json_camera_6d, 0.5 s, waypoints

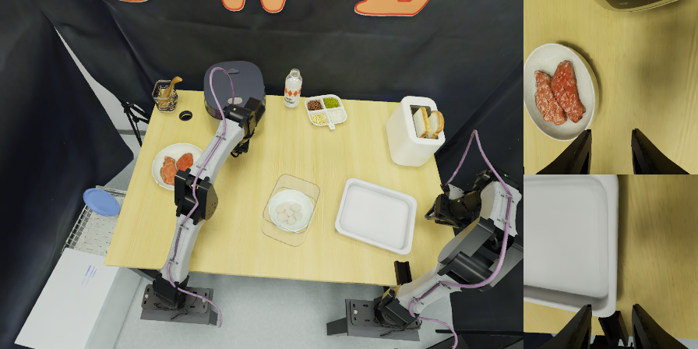R 539 136 937, -23 40 88, 91 42 5, 29. L -122 -96 1029, -38 17 91, 91 21 34, 28. Camera 1009, 0 -49 -87
{"right": {"position": [0.539, 0.136, 0.937], "rotation": [0.348, -0.815, 0.464, 0.908, 0.416, 0.051], "gripper": 0.029}, "left": {"position": [-0.122, -0.096, 1.029], "rotation": [0.132, -0.962, 0.240, 0.915, 0.212, 0.345], "gripper": 0.028}}

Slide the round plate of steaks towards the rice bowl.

{"right": {"position": [0.539, 0.137, 0.937], "rotation": [0.347, -0.815, 0.463, 0.908, 0.415, 0.050], "gripper": 0.030}, "left": {"position": [-0.185, -0.061, 1.071], "rotation": [0.068, -0.885, 0.461, 0.940, 0.212, 0.267], "gripper": 0.028}}
